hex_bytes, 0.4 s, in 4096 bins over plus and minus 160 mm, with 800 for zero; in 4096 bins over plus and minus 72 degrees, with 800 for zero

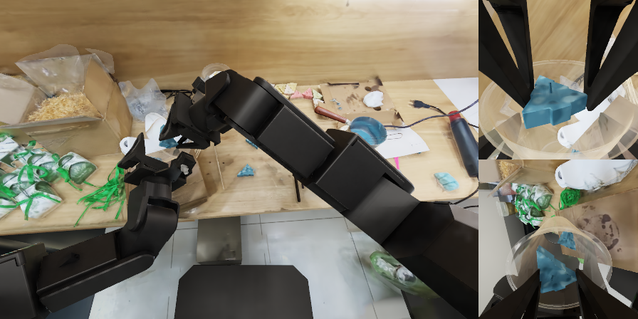R -137 359 259, -76 65 -7, 64 76 5, 38. L -174 391 264, -14 4 99, 64 77 6, 85. Base. Camera 594, 1 86 51, 100 -1 0

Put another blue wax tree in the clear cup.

7C08297D57F07DE81457D80080080080080080035A800800800
